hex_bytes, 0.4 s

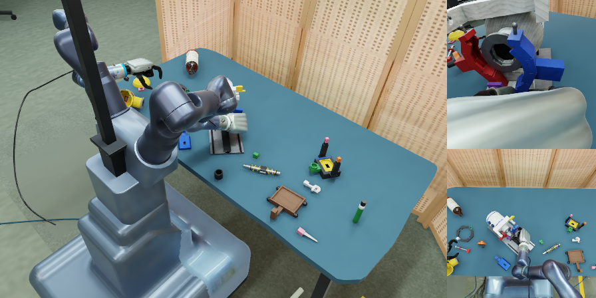R 40 948 1175, -30 39 87, 95 18 25, 15, tips -9 94 114, -27 109 145, -30 77 98, -43 78 81, -58 81 72. L -282 866 1321, 58 82 -5, 57 -35 75, 57, tips -2 84 128, 14 128 150, 17 78 90, 32 83 76, 51 85 69. Camera 994, 1 69 72, 100 -1 0

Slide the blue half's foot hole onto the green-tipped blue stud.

81580582F800800800FFF8008008008008008008008008008008008008008008008008008008008008005EC800800800800800800800800800800800800800800800
